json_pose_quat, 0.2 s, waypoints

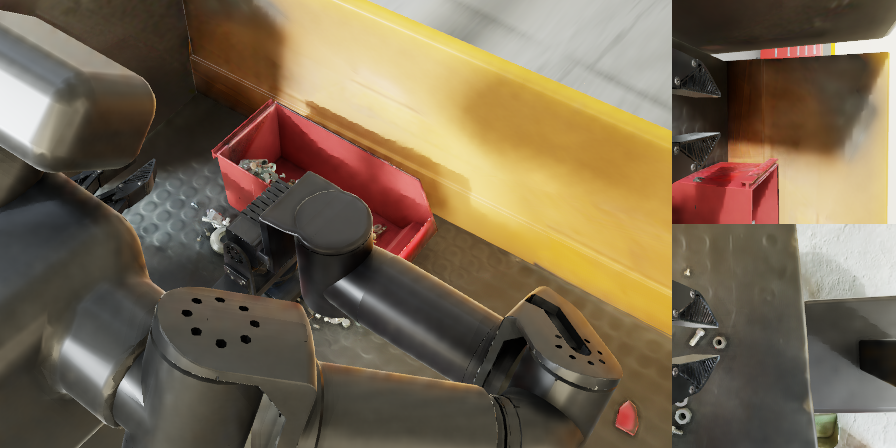R 225 -83 53, 0 0 -100, 2 100 0, 25. L 300 236 101, 99 3 -14, 3 -100 0, 34. Camera -128 -453 1012, 46 36 -81, 62 -79 0
{"right": {"position": [0.225, -0.083, 0.053], "rotation": [0.002, -0.011, -1.000, 0.001], "gripper": 0.025}, "left": {"position": [0.300, 0.236, 0.101], "rotation": [0.011, -0.754, -0.010, -0.656], "gripper": 0.034}}

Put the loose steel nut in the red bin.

{"right": {"position": [0.223, -0.081, 0.019], "rotation": [0.003, -0.010, -1.000, 0.001]}, "left": {"position": [0.299, 0.236, 0.101], "rotation": [0.010, -0.752, -0.009, -0.659]}}
